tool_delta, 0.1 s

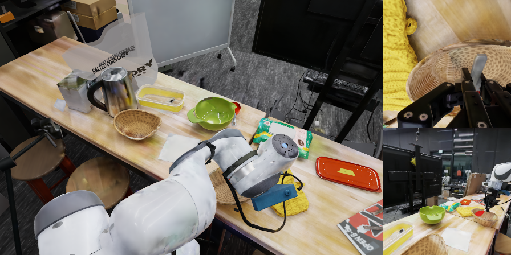R 182 781 445, -11 97 23, -94 -2 -34, 12. Camera 860, 0 73 69, 100 0 0

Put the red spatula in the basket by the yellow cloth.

R506501520502500497488
